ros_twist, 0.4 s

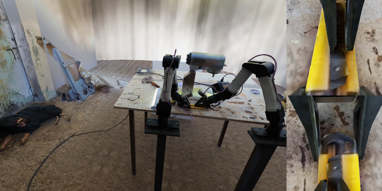R 263 66 30, 4 86 -50, 100 -6 -2, 8. L 272 118 15, -5 -83 -55, -100 5 1, 42. Camera -774 325 649, 87 12 -48, 14 -99 0

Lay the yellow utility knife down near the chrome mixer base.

right_twist: {linear: {x: 0.002, y: 0.020, z: 0.000}, angular: {x: 0.00, y: 0.00, z: 0.00}}
right_gripper: {position: 0.007}
left_twist: {linear: {x: 0.001, y: 0.001, z: 0.000}, angular: {x: 0.01, y: 0.01, z: 0.01}}
left_gripper: {position: 0.000}
